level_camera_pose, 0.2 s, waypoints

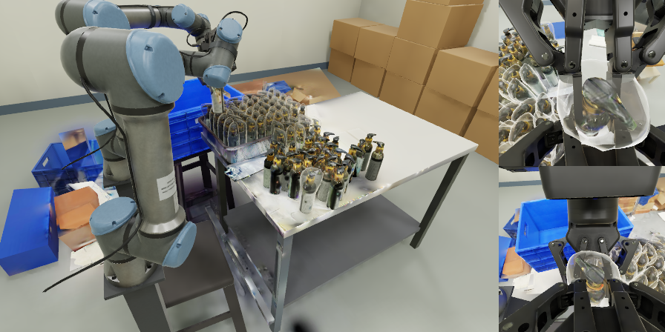R -132 401 1139, -25 69 68, 94 0 34, 24. L -131 457 1136, 24 71 -66, -94 0 -34, 41. Camera 761, 0 59 80, 100 0 0
R467600535475569568594500534024 L467614534524571434406500466041

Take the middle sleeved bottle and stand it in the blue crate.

R467600535475569568594500534035 L467614534525571434406500465001
